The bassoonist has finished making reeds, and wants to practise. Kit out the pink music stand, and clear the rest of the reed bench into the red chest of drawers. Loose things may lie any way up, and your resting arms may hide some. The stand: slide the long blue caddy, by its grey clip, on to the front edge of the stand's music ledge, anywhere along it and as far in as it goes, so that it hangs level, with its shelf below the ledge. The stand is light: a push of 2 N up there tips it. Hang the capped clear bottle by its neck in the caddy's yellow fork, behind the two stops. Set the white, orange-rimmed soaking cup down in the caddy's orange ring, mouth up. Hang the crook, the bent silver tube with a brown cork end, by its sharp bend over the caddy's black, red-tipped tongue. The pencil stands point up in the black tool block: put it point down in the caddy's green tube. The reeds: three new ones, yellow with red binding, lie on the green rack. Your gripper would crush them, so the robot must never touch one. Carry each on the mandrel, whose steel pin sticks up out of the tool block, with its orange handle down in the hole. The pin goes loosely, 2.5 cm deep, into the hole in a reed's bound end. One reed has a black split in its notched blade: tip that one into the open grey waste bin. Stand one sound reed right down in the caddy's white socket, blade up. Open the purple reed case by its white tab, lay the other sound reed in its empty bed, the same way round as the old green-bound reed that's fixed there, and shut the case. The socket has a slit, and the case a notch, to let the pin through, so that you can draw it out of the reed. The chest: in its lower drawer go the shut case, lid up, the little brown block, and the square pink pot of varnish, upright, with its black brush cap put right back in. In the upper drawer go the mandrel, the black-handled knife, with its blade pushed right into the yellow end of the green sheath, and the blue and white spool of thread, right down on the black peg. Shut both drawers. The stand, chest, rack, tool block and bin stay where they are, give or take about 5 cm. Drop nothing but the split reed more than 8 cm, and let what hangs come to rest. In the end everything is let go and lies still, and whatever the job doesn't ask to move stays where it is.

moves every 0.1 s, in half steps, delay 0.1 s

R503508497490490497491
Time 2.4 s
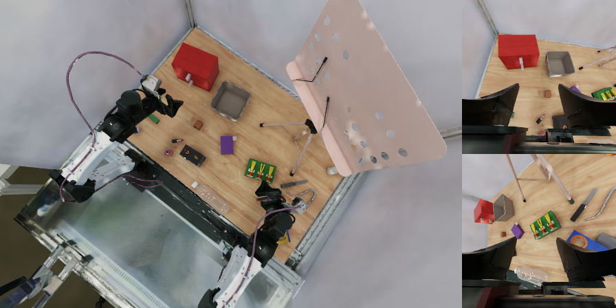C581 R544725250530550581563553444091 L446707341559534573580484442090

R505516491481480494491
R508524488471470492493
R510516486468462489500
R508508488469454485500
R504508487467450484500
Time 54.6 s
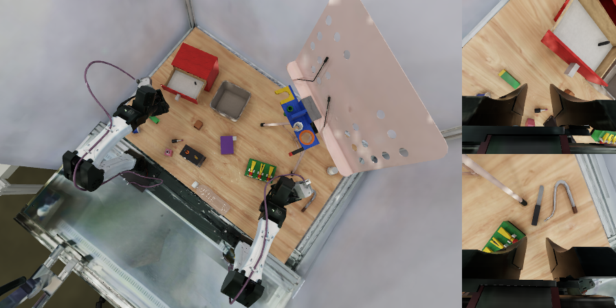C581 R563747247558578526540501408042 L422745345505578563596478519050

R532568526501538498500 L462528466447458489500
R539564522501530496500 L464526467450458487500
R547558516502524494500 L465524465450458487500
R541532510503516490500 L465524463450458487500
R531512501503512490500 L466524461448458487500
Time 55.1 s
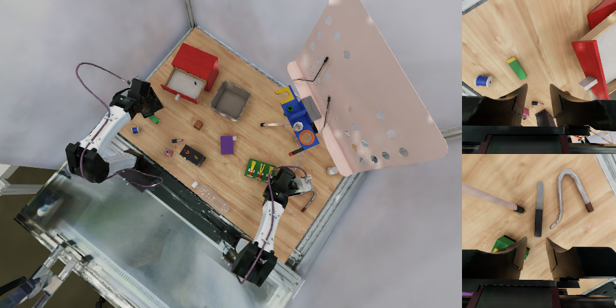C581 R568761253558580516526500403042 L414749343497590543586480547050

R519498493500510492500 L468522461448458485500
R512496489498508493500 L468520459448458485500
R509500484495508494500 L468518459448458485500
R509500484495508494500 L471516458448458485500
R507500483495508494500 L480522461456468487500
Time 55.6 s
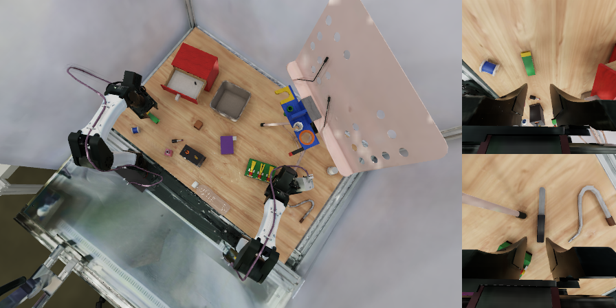C581 R570762254560578518525503403042 L407753341496598520570488571050

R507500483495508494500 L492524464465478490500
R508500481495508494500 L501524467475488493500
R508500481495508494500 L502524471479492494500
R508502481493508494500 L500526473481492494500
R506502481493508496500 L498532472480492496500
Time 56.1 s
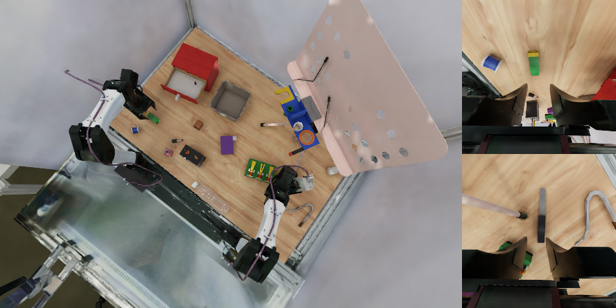C581 R570762255560578518525503403042 L405755340498599510562493578050

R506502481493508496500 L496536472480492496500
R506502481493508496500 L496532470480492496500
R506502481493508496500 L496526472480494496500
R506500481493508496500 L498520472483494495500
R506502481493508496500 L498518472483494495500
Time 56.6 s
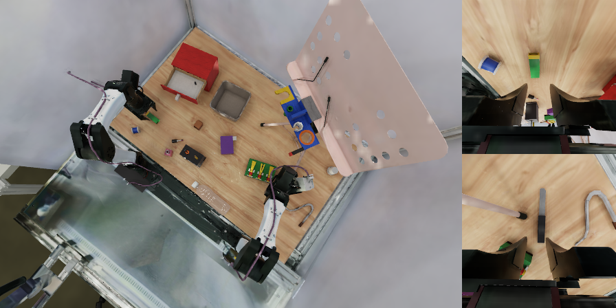C581 R570762255560578518524503403042 L404758340498600509561494579050

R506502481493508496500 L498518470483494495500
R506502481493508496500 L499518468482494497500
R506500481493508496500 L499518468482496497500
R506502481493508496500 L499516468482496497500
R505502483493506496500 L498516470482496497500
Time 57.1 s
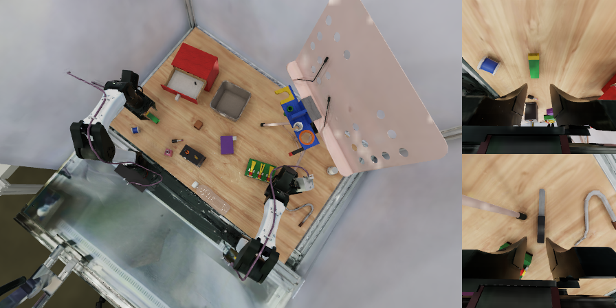C581 R571762254561577517524503403042 L404758340498600509560494579050

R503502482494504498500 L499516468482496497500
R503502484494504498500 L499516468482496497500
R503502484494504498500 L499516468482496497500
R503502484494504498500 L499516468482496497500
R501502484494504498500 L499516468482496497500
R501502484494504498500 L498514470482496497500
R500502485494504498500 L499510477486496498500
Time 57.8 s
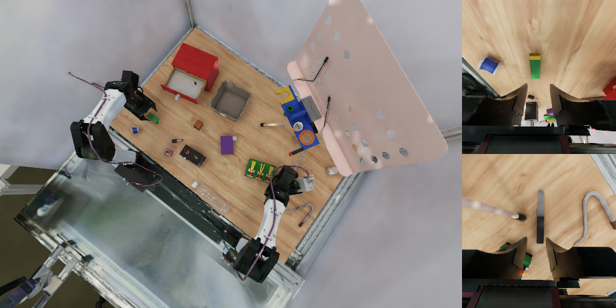C581 R571761254562577517523503403042 L404759339499600507560495580050

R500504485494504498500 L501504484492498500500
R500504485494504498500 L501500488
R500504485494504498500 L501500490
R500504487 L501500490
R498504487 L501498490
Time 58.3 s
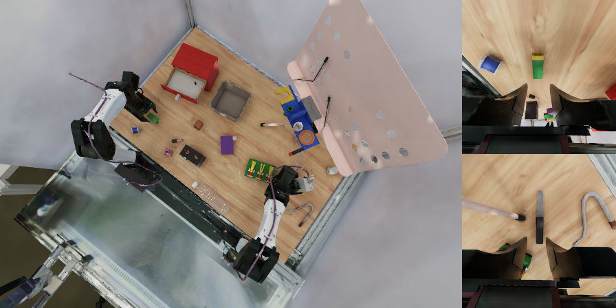C581 R571761254562577516522502403042 L404760338499600504559497581050

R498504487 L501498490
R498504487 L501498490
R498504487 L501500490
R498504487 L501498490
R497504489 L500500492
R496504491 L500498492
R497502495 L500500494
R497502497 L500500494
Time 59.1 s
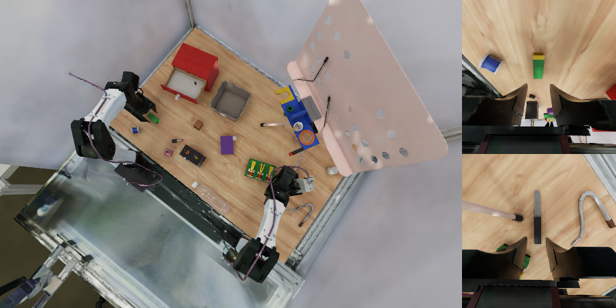C581 R571762253563576514521501402042 L404760338499600504559498581050

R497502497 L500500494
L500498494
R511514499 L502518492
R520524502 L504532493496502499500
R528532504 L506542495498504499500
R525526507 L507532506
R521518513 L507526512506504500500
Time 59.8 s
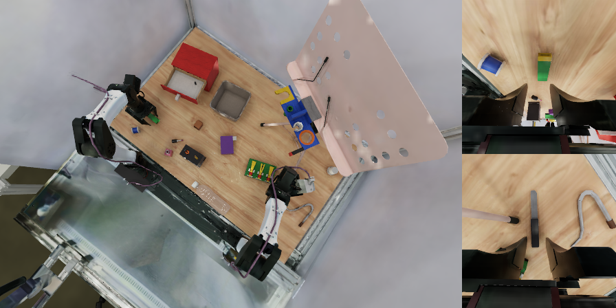C581 R573765251563577511519499402042 L404765334499600499559502581050

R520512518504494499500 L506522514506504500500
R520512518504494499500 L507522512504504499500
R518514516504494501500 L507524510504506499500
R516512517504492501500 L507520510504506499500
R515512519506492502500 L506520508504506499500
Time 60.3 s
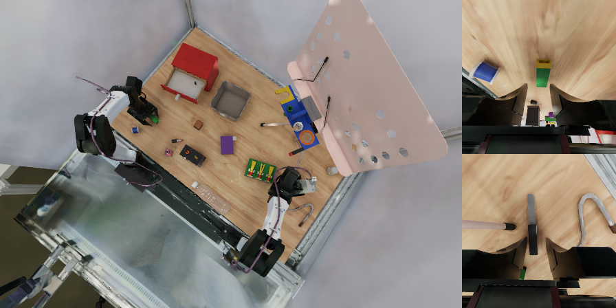C581 R576768251563577510517498402042 L404769335499600500559501581050

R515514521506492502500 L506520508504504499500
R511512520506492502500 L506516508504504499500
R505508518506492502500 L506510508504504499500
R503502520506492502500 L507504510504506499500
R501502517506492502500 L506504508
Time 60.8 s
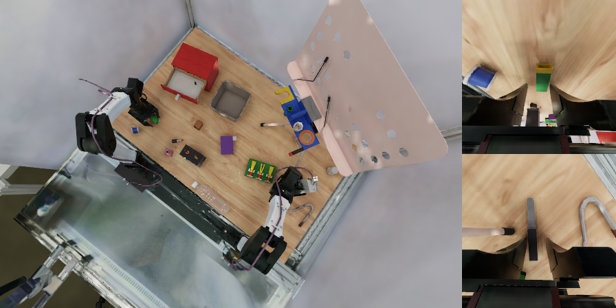C581 R579770251564576510517498402042 L404771335499600500559500581050

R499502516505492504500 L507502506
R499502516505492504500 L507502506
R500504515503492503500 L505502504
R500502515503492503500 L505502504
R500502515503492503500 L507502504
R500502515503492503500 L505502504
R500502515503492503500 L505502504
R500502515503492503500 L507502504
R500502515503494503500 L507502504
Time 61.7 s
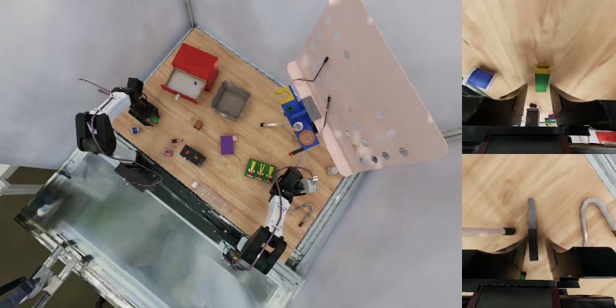C581 R578770252564576511518498402042 L404771336499600501559500581050

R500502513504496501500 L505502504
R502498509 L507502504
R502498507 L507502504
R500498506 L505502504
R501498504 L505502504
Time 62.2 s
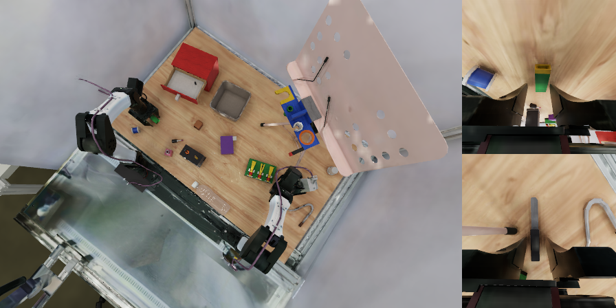C581 R578770253563577513520500402042 L404772336499600501559500581050

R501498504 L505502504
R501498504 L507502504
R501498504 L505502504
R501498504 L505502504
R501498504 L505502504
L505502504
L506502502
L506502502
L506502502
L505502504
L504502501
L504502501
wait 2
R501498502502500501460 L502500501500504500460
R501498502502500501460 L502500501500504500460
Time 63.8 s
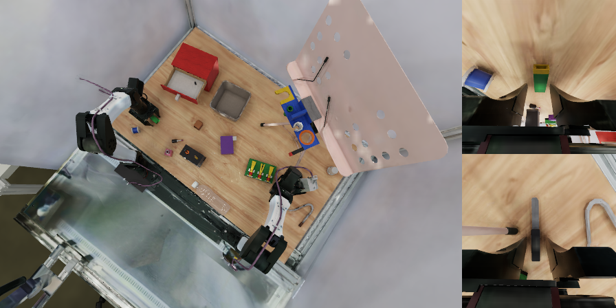C581 R578770253563577513520500402035 L404772336499600502559499580044

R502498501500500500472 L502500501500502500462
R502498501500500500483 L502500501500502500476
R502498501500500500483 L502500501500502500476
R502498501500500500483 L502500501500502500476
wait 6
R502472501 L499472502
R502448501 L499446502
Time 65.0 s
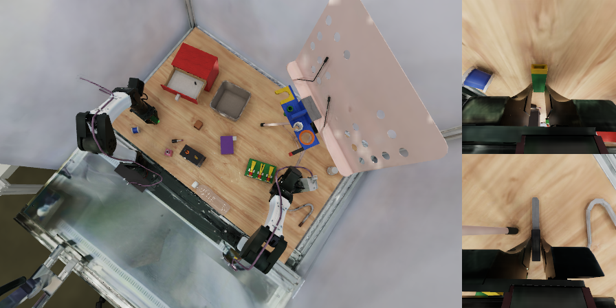C581 R578770253562577513521500402019 L405772336499600502560499580025

R482420499509498505490 L493414504502504499490
R461398497516494509490 L483388508507506498490
R435398494527492516490 L483390509512516495490
R420410495534490520490 L484404506514524494490
R426444497529492521490 L486434498510522495490
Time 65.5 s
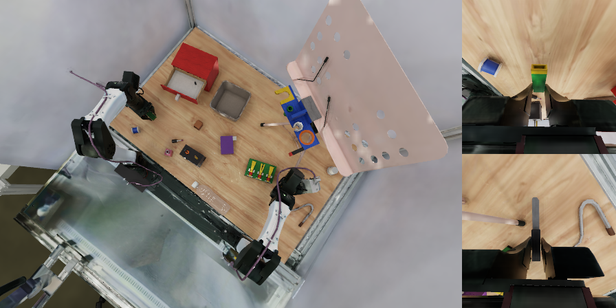C581 R573755254558578524525511404019 L404758338501600505566495575025

R416464494528492525490 L496448501512528493490
R408478488526492531490 L504450509517532492490
R413488485521492529490 L506452516519528493490
R407478489525490528490 L512450522523532492490
R402472492529490529490 L520452525526536491490
